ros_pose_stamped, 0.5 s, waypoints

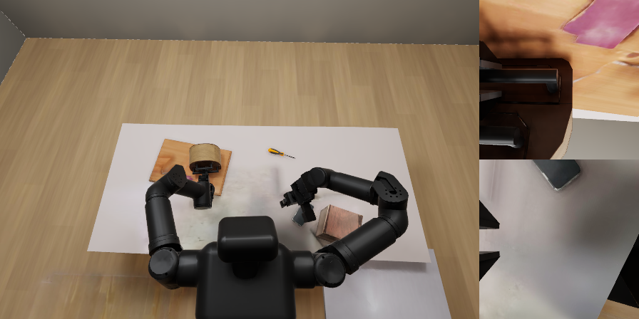R 287 -195 191, -9 29 -95, -29 91 30, 24. L 501 226 74, 85 7 -52, 52 4 85, 23. Camera 6 3 1375, 40 2 -92, 1 -100 -2
right_pose: {position: {x: 0.2870, y: -0.1951, z: 0.1910}, orientation: {x: 0.151, y: -0.977, z: -0.149, w: 0.021}}
right_gripper: {position: 0.0242}
left_pose: {position: {x: 0.5010, y: 0.2263, z: 0.0737}, orientation: {x: 0.590, y: 0.643, z: 0.361, w: 0.330}}
left_gripper: {position: 0.0231}

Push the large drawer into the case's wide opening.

right_pose: {position: {x: 0.2870, y: -0.1950, z: 0.1910}, orientation: {x: 0.151, y: -0.977, z: -0.149, w: 0.021}}
right_gripper: {position: 0.0254}
left_pose: {position: {x: 0.4775, y: 0.2237, z: 0.0856}, orientation: {x: 0.591, y: 0.644, z: 0.357, w: 0.328}}
left_gripper: {position: 0.0228}
